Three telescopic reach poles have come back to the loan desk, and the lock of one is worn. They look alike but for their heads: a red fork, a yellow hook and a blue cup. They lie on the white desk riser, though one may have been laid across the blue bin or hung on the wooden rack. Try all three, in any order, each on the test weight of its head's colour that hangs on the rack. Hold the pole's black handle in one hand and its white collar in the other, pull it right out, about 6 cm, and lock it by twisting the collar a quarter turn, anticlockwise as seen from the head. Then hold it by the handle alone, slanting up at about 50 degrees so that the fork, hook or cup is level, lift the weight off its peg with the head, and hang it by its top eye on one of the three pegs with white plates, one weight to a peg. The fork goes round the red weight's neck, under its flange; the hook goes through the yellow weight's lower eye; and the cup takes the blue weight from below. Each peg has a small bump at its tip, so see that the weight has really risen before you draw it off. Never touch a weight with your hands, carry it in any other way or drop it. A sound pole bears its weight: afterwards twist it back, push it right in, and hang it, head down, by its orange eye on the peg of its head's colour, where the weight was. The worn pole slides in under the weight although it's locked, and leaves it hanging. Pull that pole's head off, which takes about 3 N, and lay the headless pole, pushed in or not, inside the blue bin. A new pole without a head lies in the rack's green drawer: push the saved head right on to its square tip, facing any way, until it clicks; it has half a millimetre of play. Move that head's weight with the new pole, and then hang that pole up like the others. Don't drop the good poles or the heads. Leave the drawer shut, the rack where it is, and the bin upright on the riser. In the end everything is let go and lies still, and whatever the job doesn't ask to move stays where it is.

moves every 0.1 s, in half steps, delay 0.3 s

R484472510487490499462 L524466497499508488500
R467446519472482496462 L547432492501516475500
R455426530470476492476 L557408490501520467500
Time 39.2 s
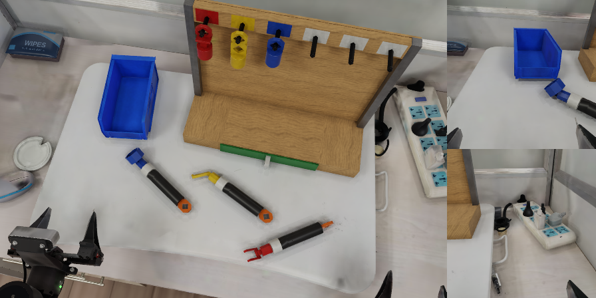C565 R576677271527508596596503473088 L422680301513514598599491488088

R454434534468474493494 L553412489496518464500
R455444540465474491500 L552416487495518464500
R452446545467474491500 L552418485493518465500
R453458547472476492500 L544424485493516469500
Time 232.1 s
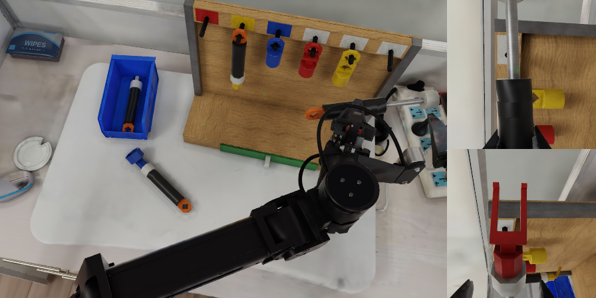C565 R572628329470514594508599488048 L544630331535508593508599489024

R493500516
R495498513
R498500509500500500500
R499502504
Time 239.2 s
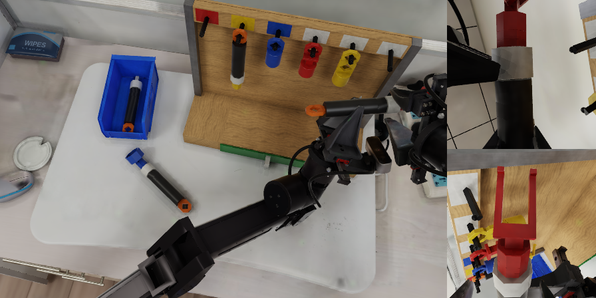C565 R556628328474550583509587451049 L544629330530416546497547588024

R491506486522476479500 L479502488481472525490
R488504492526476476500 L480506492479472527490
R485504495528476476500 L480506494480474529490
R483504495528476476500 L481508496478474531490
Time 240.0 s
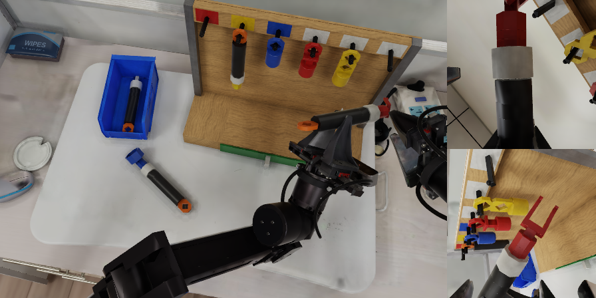C565 R554629321467540586534590471049 L538628325532439573459560568024

R471504496530480475500 L466518511479482535490
R469504496531482475500 L462518514479484535490
R465504497532482477500 L459522521479486537490
R463502498532484477500 L456526526477486538490
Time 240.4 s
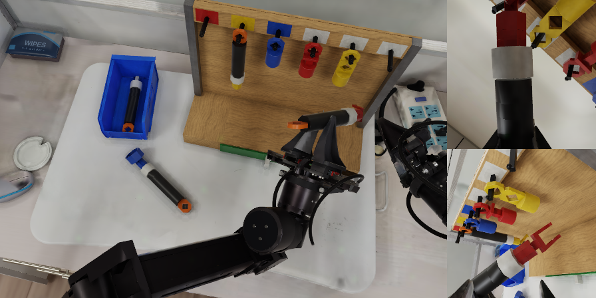C565 R551631320462529588551586494049 L531629325531458585437558551024

R461502498531486475500 L451528531477488538490
R459502498533486475500 L447530532477490538490
R457504501533490475500 L442532537477490538490
R456504503533490475500 L440534537475492538490
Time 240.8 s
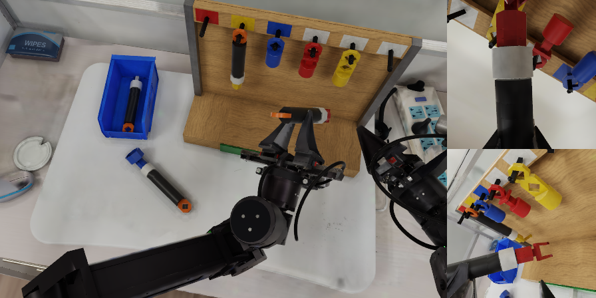C565 R546633319457520588562578513049 L524631328530474592423550539024

R454504504534492476500 L439536540475494538490
R454506506532494477500 L441536541477498536490
R468506505521496485500 L463530528483500524490
R470504504521498485500 L463528526485500524490
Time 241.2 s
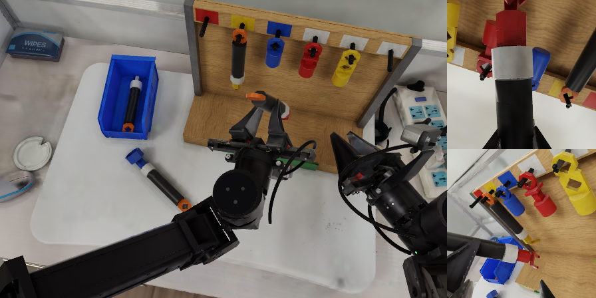C565 R536634319451508587572560535049 L510634335526497596410535526024

R462508504525498482500 L454524532483502526490
R464510504519498486500 L456518532485500524490
R466508505521498485500 L454520534485500524490
R460506506525498482500 L452526535483502526490
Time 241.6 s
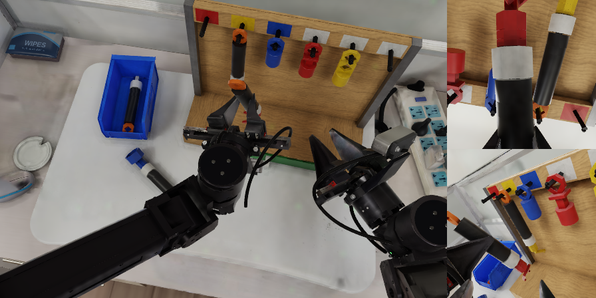C565 R528635320448500585576545546049 L502638341525513596405522522024

R462508504521498485500 L454524532485502524490
R462506504519500486500 L458520531485502524490
R464506505520500488500 L465518528485504524490
R466510505518500488500 L467520527485504524490
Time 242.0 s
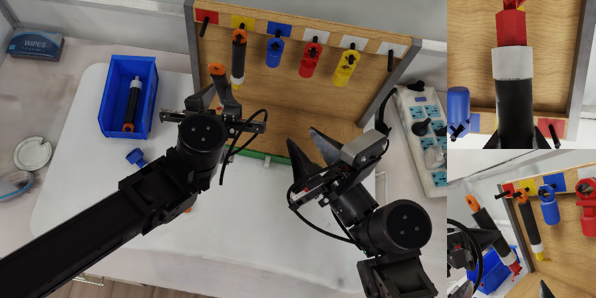C565 R521636320446493584579530554049 L491641348522525594402511519024

R476508503514500491500 L478524521488504519490
R478504503514502491500 L490524519492504512490
R480506502514502491500 L495518517495502507490
R480508502512500491500 L497512517
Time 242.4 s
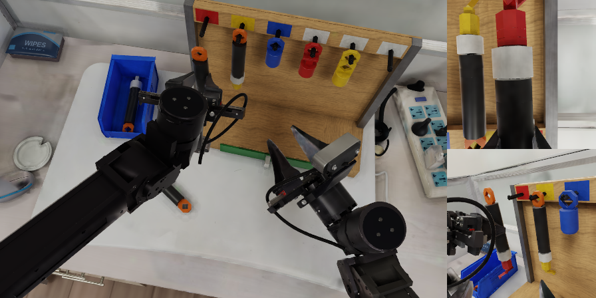C565 R514637321444488582580517557049 L484642353519535592402501520024

R484508503510500492500 L499510515
R484506501509500494500 L499512515
R486504501509502494500 L497512515
R488504502 L499512513
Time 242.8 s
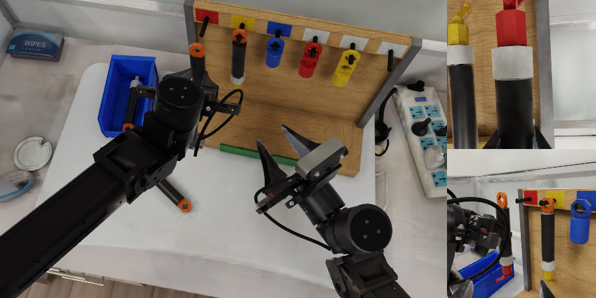C565 R510638321443484581581508558049 L483643355519538591402499521024

R488506502 L501510512
R492506502 L502508510
R496504501 L501508506
L501510504
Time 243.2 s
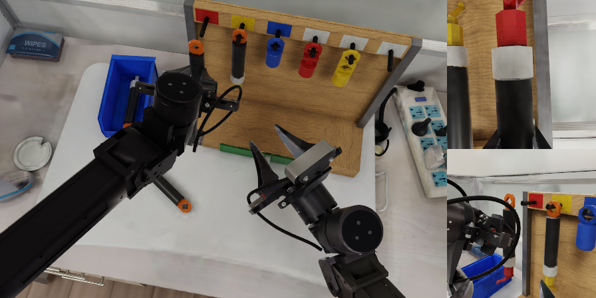C565 R507638321443482580581502558049 L482644357519538590402499521024

L501510504
L501510504
R498504502 L499510504
L499508504
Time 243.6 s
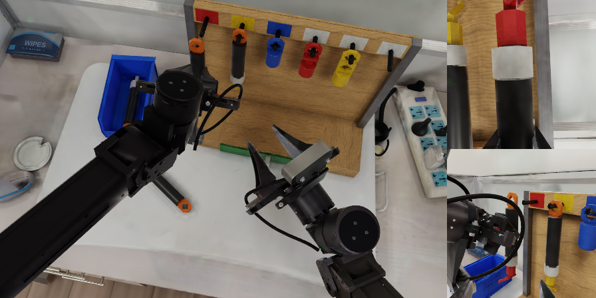C565 R507638321443481580581502558049 L483643358519538590402499521024

L498504502
hold
hold
hold
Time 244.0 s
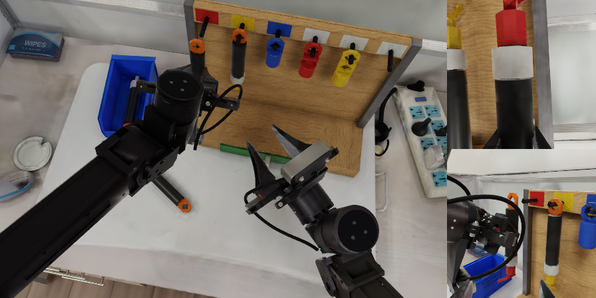C565 R507639322443482580581502558049 L482644358518539590402498521024

L503502505
L504504511
L505500515
L503496516
L502494510
L501496506
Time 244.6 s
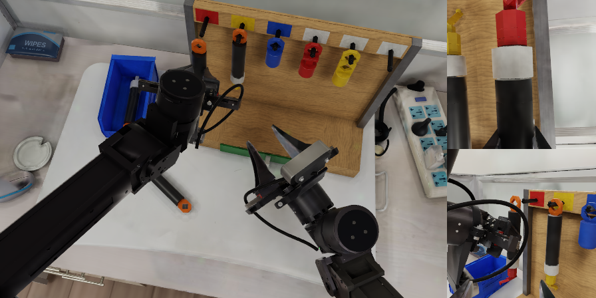C565 R507639322443482580581502558049 L483646359518540590402498521024

L501496504
hold
hold
hold
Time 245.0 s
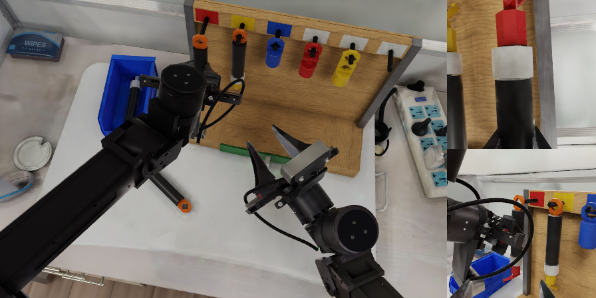C565 R507639322443482580581502558049 L483645361518539590402498521024

hold
L500498502
L502498508
L502500512
L503502514
L503502514
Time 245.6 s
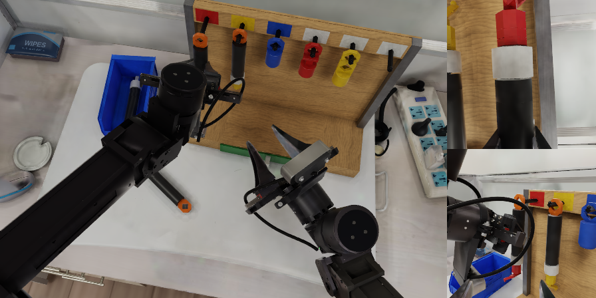C565 R507639322443482580581502558049 L484645362518539590402498521024

L502500510
L502498510
L503498514
L502500510
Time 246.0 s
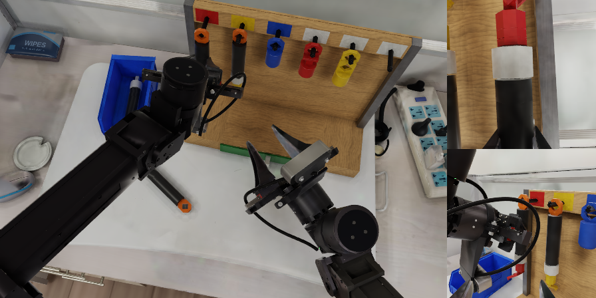C565 R507639322443482580581502558049 L484645364518539590402498521024

L502502510
L504500511
L502500510
L501500504
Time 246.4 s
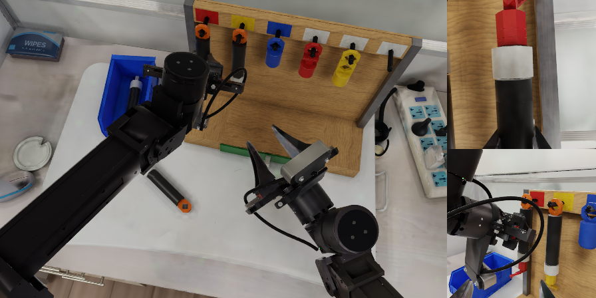C565 R507639322443482580581502558049 L485645367518539590402498521024

hold
hold
hold
hold
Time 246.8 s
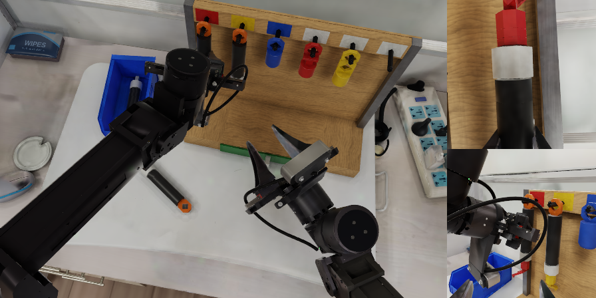C565 R507639322443482580581502558049 L485645368518539590402498521024

L500504500
L500508500
L500508500
L498508500
L498502502502500500521
L500502500502500500521
L500502500500500500516
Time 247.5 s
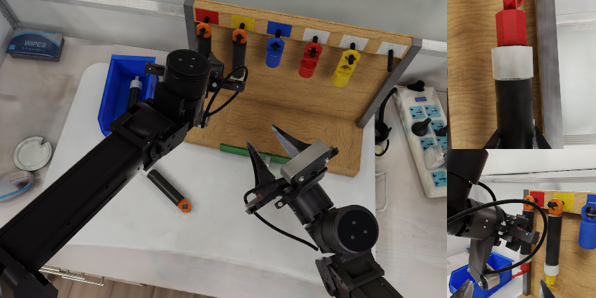C565 R507639322443482580581502558049 L485646368518540590402498521024

hold
hold
hold
hold
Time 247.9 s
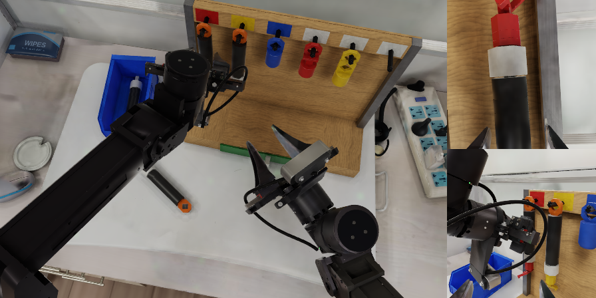C565 R507639322443482580581502558049 L485646368518539590402498521043

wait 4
R513498493498498500500 L493490477
R526498488 L488482453500498498500
R532500485 L488472441
R530502488 L488474441502500498500
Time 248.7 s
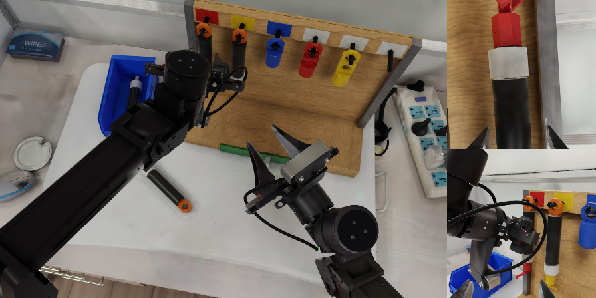C565 R507639322443482580581502558049 L485647368518539590402497521043

R529504490 L489492455495492487507
R529504490 L489502468488482474507
R528504488 L491512477483478467500
R524502489 L490518482482476465500
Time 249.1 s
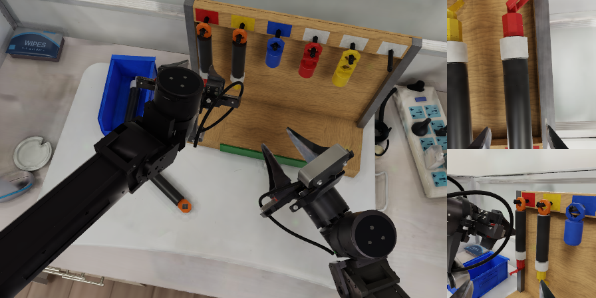C565 R513638320444482581582502558049 L483642357519539590402499521044

R515502495 L490518484484474463500
R508502500 L493514485484474463500
R504502499 L491514486484474463500
L491514486484472464500
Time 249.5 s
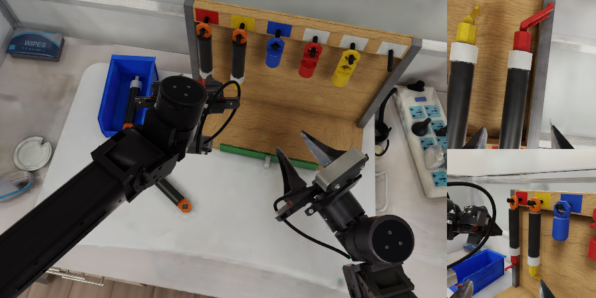C565 R518638319444482581582502558049 L481645353516545588402519508050

L493514485486472464500
L493514485486472464500
L493516485486470464500
L493516485486470464500
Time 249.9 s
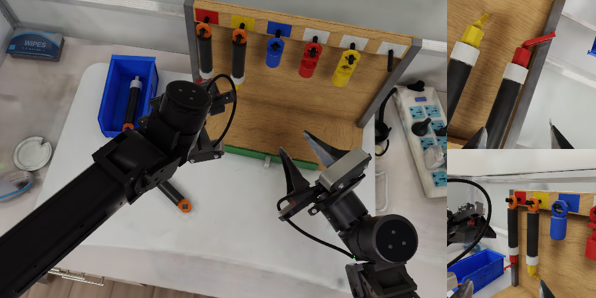C565 R519638319443482580581503558049 L480648350512550586409540489050

L493516487489470466500
L493518487489468466500
L493518487489468466500
L493518485487468466500
